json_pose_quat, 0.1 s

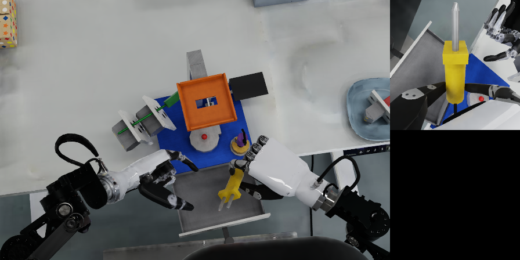R 307 -52 134, -2 73 -68, 67 52 53, 21, tips -15 123 191, -16 172 200, -26 128 150, -48 134 144, -69 139 137. L 294 31 151, -25 -95 -17, 87 -14 -47, 82, tips 57 105 193, 57 206 200, 60 136 146, 80 139 136, 101 145 128. Camera 95 35 1181, 29 -1 -96, -5 -100 0
{"right": {"position": [0.307, -0.052, 0.134], "rotation": [0.152, -0.325, -0.857, -0.369], "gripper": 0.021, "thumb": [-0.015, 0.123, 0.191], "index": [-0.016, 0.172, 0.200], "middle": [-0.026, 0.128, 0.150], "ring": [-0.048, 0.134, 0.144], "little": [-0.069, 0.139, 0.137]}, "left": {"position": [0.294, 0.031, 0.151], "rotation": [0.255, 0.472, 0.602, -0.591], "gripper": 0.082, "thumb": [0.057, 0.105, 0.193], "index": [0.057, 0.206, 0.200], "middle": [0.060, 0.136, 0.146], "ring": [0.080, 0.139, 0.136], "little": [0.101, 0.145, 0.128]}}

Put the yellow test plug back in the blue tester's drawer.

{"right": {"position": [0.304, -0.051, 0.132], "rotation": [0.156, -0.326, -0.856, -0.368], "gripper": 0.002}, "left": {"position": [0.298, 0.023, 0.151], "rotation": [0.236, 0.484, 0.595, -0.596], "gripper": 0.086, "index": [0.057, 0.205, 0.200]}}
